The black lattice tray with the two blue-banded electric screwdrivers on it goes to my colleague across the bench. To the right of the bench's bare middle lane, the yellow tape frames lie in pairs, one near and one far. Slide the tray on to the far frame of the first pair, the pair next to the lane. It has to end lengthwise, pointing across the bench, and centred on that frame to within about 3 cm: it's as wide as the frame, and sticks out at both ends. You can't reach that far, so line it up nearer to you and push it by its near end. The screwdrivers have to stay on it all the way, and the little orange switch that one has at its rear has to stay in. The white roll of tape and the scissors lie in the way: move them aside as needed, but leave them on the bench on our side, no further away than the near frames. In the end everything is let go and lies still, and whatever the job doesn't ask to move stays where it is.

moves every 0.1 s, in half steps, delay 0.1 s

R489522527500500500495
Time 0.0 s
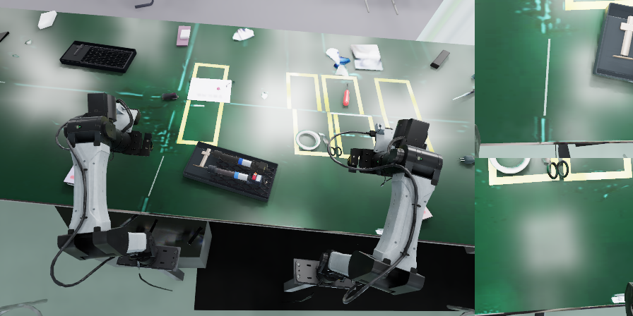C559 R603664350506587549599499489098 L425668364505590543600499490098

R478546551500498500495
R465574581498498501490
R465584603500500500493
R467586616504502499490
R469584622506504498493
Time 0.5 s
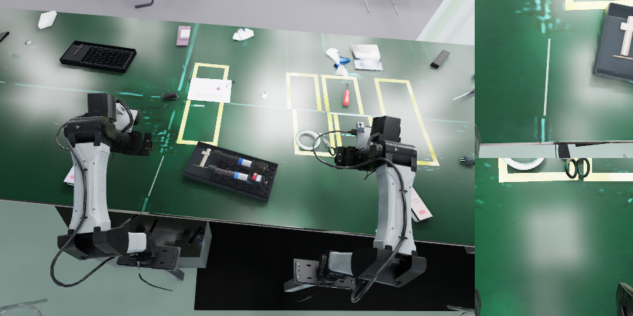C559 R596677360502589545600500494086 L425668364505590543600499490098

R469580622509504499489
R467578623511504498493
R466580622509504499490
R465582620509504499493
R463584621509504499489
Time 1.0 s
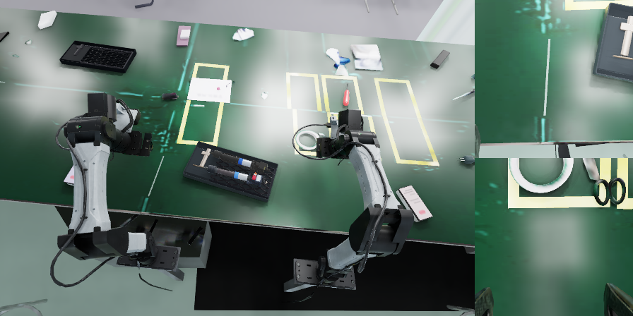C559 R587696381502590544600500496070 L425668364505590543600499490098

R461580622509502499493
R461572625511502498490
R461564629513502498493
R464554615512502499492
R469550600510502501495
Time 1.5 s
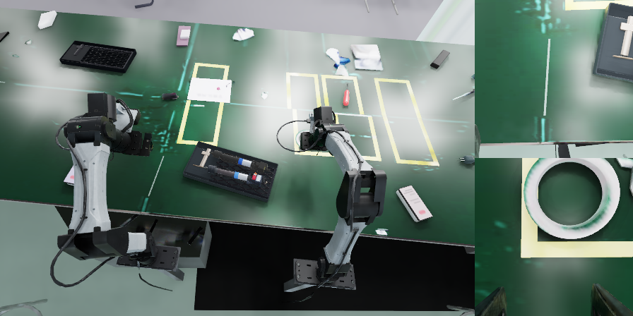C559 R579717402501590543600500498054 L425668364505590543600499490098

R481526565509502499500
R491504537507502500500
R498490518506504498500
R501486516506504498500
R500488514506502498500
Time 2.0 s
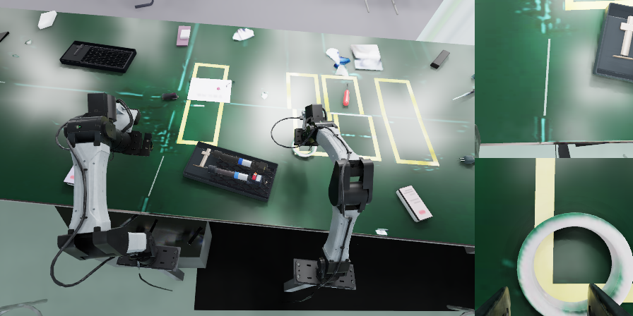C559 R576723411500589545600501498050 L425668364505590543600499490098

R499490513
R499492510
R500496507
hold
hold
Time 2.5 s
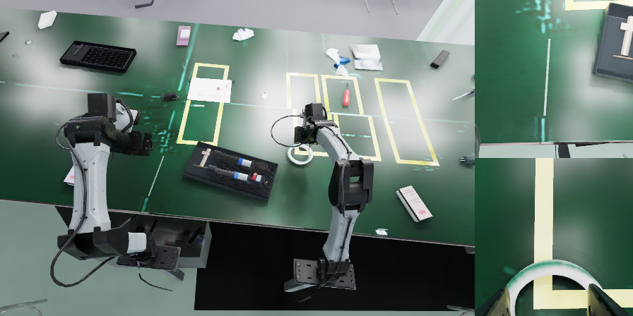C559 R576721412501588547600500497050 L425668364505590543600499490098

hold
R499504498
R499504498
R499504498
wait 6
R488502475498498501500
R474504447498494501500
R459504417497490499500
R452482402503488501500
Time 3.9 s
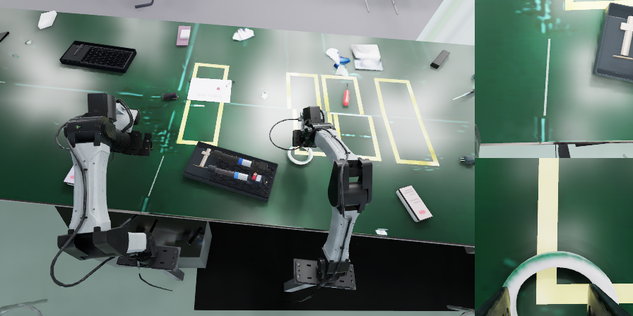C559 R574726408501590544600500499050 L425668364505590543600499490098

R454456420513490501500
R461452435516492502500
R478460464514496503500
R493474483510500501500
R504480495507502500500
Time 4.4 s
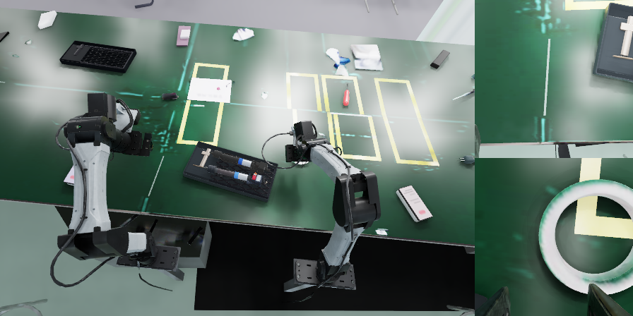C559 R565724393497590544600500506050 L425668364505590543600499490098

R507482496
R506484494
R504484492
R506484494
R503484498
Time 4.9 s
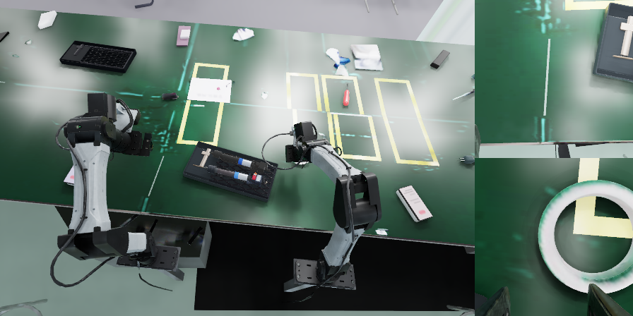C559 R565724392498589546600500506050 L425668364505590543600499490098

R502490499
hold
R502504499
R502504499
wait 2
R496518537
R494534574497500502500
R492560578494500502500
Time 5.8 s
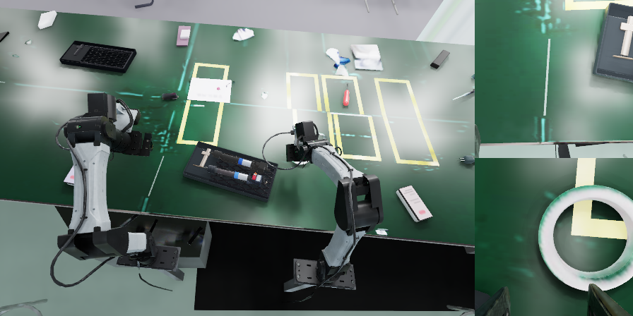C559 R565722394498588548600500505050 L425668364505590543600499490098

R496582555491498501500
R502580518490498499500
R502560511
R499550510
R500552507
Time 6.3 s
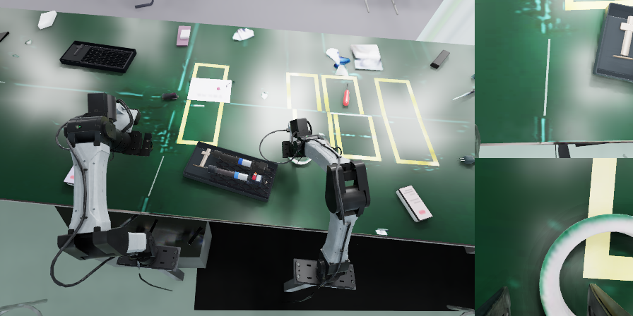C559 R564732402498589545600499505050 L425668364505590543600499490098

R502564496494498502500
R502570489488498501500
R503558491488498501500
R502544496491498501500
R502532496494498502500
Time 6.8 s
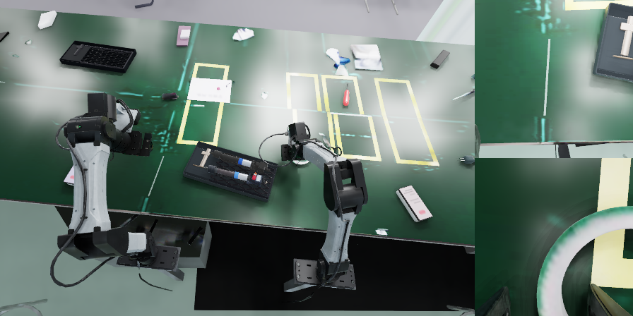C559 R564738402499590544600499505050 L425668364505590543600499490098

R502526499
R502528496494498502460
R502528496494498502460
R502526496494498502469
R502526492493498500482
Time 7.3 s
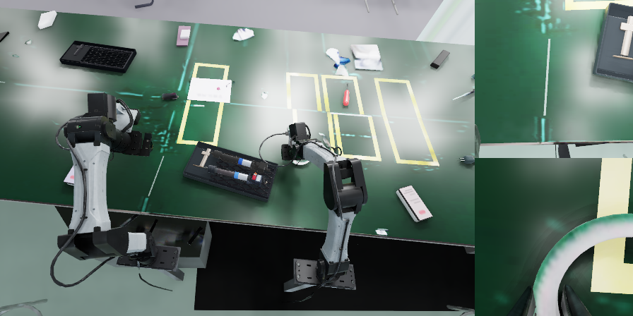C559 R564738402498589545600500505019 L425668364505590543600499490098

R502526492493498500482
R502524492494498499482
R502506492494498499490
R502486492493498497490
R502466492493498497490
R502448492493500497490
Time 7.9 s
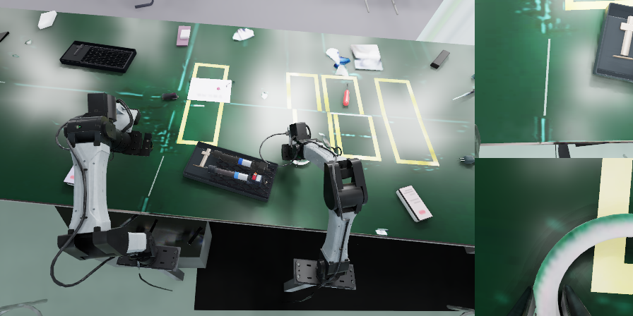C559 R564738402497590544600500505019 L425668364505590543600499490098

R501450497
R498454501
R498460504
R499460506506498501490
R497458509508498502490
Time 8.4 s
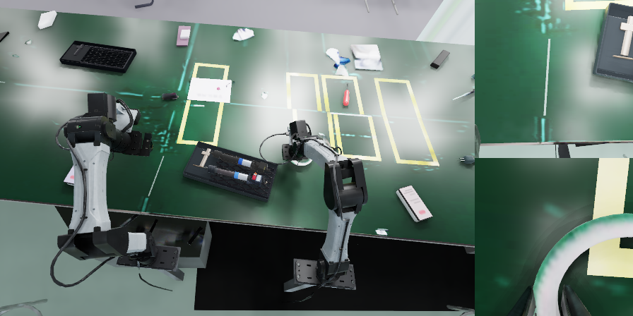C559 R565737400498592539600500505019 L425668364505590543600499490098

R496458512508500502490
R496458512510500501490
R498462511510500501490
R498470508507498500490
R499484506
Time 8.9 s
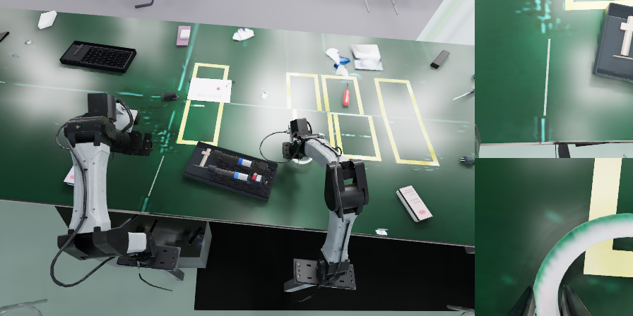C559 R565733401498591541600500505019 L425668364505590543600499490098

hold
R501506497
R499506496
R501506497
R501506497
R501506497
R501506497
R501506497
R501506497
R501506497
R533488478
R563468458
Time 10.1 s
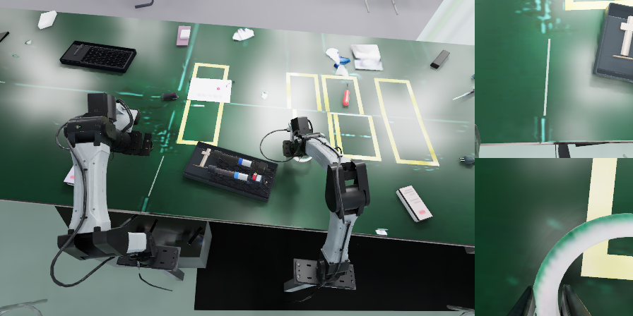C559 R565731402498591542600500506019 L425668364505590543600499490098

R601466435
R619466430
R620482427
R614496429502494503490
R601508435502492503490
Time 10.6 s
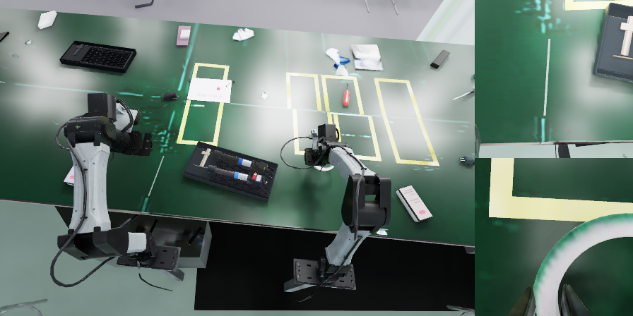C559 R587727388501591540600499502019 L425668364505590543600499490098

R594510442505490504490
R555526468507490503490
R521540488508488502490
R496542505508490502490
R487542513507492503490
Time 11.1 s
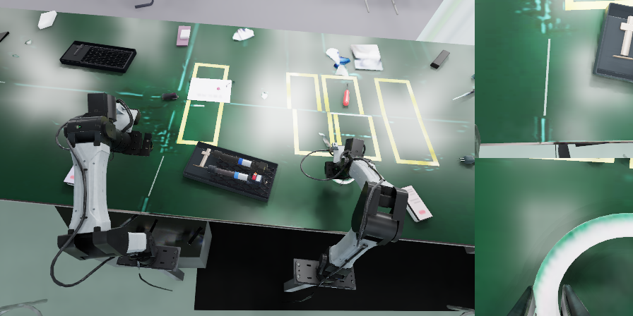C559 R603732377500592540600499502018 L425668364505590543600499490098

R491530516505494504490
R491526511502496503490
R489520505501496504532
R489518502501496504532
R490520499499496506526
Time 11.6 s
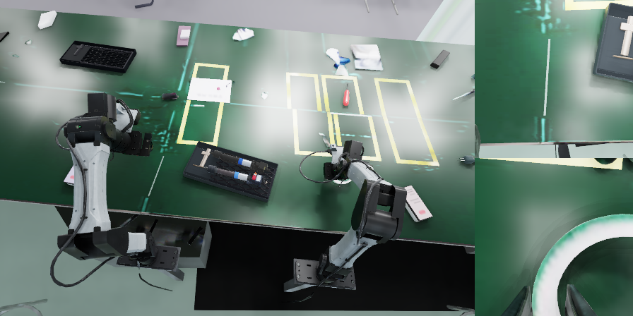C559 R603734379500590543600498503036 L425668364505590543600499490098

R489520498
R491520497
R493514497
R496506498
hold
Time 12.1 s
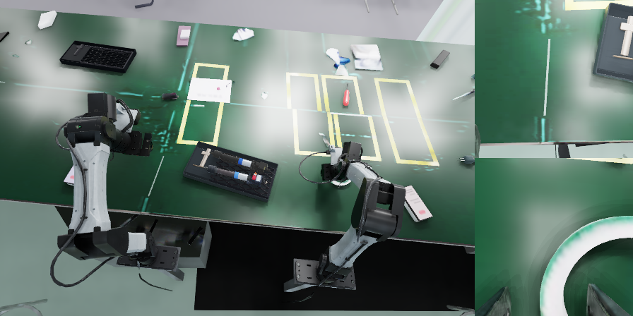C559 R602737378498591542600500505049 L425668364505590543600499490098

hold
hold
R501466497
R500434493
R508406516502496499500
R520380547508490497500
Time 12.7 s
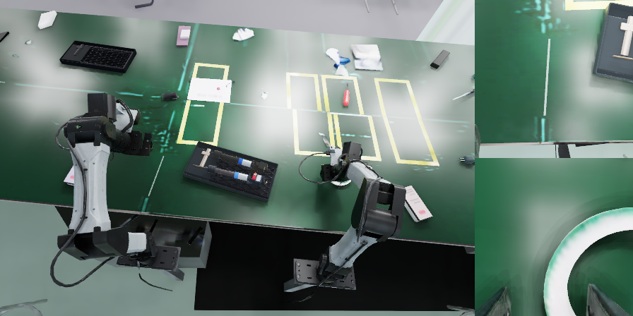C559 R602735377496592540600502505049 L425668364505590543600499490098

R530404584511482498500
R532446594506478501500
R536496594497476502500
R537518591492474503500
R532506584497474502500
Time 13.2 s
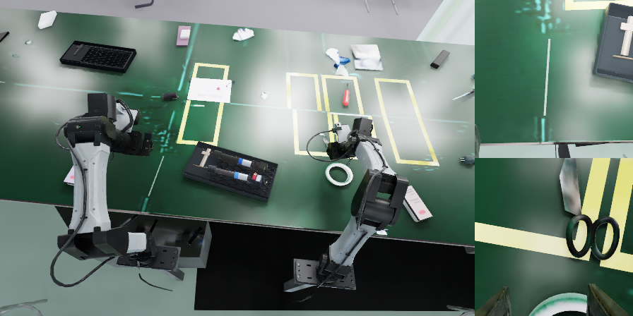C559 R607722398493588546599499517049 L425668364505590543600499490098

R528490582501476502500
R518486545501482502500
R509490513498490504500
R502498489495496503500
R503496491
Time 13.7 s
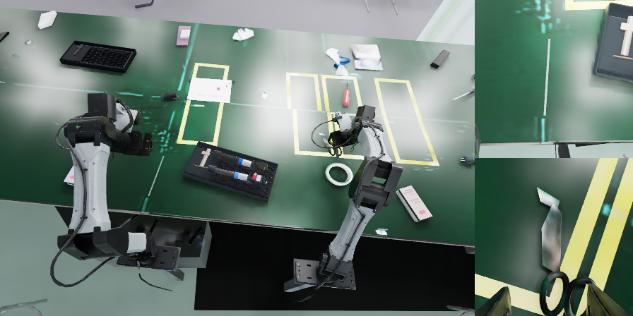C559 R611723411487588546596499529049 L425668364505590543600499490098

R506494494
R507494496
R508494497
R507492500
R504492502
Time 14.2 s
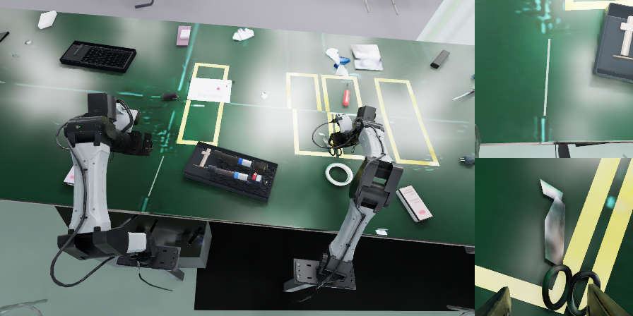C559 R611723410486588545596501529049 L425668364505590543600499490098

R499496503
hold
hold
R495518535498500497500
R491536569497500495500
R488562565495500496500
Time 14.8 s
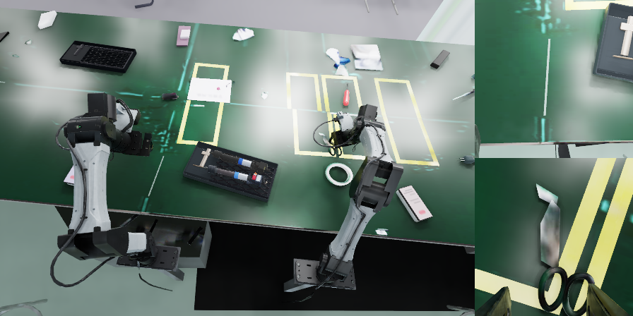C559 R612722413486588546596500529049 L425668364505590543600499490098

R482586534489502498500
R484580501487502499500
R496558501493504497500
R501548502498506497500
R500550500499506496500
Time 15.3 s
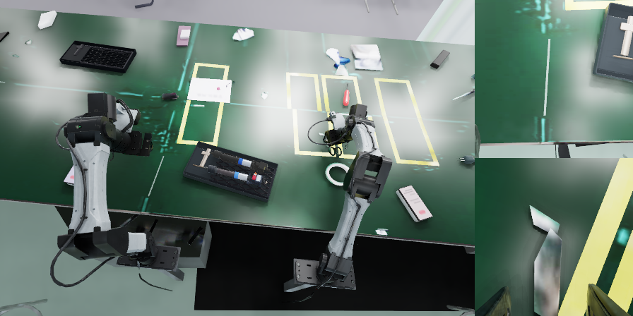C559 R610733419485589543595501531049 L425668364505590543600499490098

R500558493495504496500
R498560489492504498500
R497546492493504497500
R498536494495504496500
R498528494495504496500
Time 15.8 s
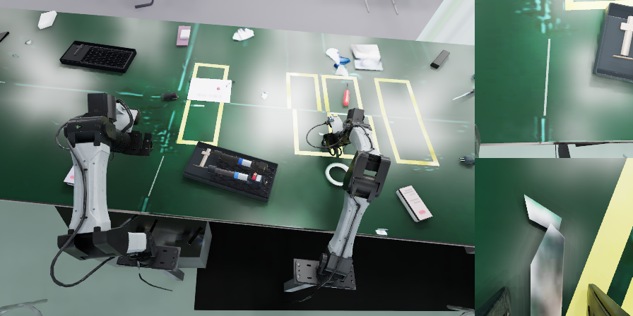C559 R610738419485590542595501530049 L425668364505590543600499490098

R498524494495504496500
R497524492495504496460
R497524492495504496460
R494522492494502499469
R495522489494502499481
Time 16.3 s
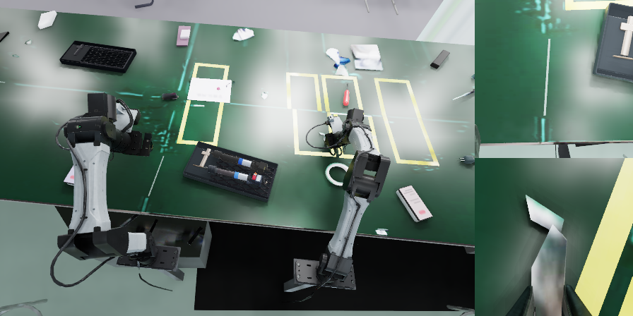C559 R610739419486589543595501530019 L425668364505590543600499490098

R495522489494502499481
R495522489494502499481
R495502489493500500490
R495484489493500500490
R495464489493500500490
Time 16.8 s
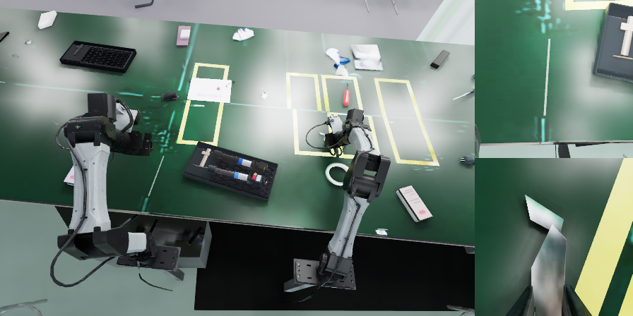C559 R610739419487589543596500529019 L425668364505590543600499490098

R496446491494500499490
R499448498
R499454503
R501462504
R501464504
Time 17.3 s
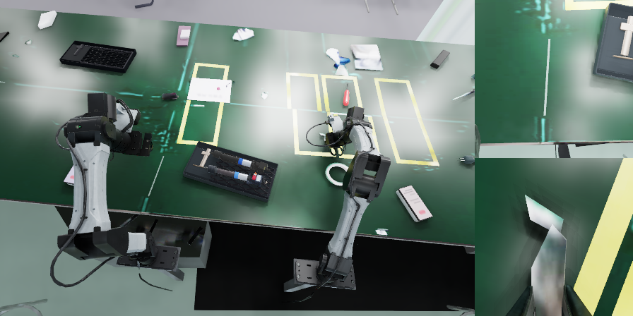C559 R610737417487591538596502529019 L425668364505590543600499490098

R501462509
R502462511506500498490
R502464511506500498490
R501470509
R499480503
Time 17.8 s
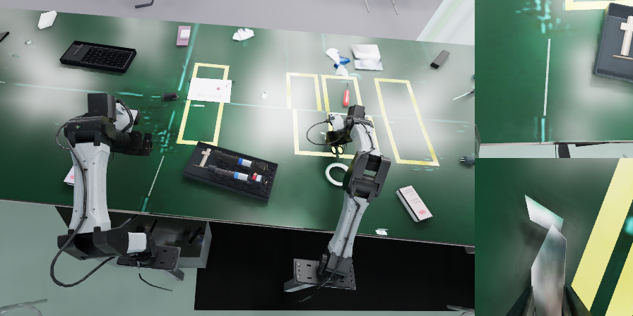C559 R610734418487591539596501529019 L425668364505590543600499490098

R500484500
R501486502
R501486502
R501486502
R501488502
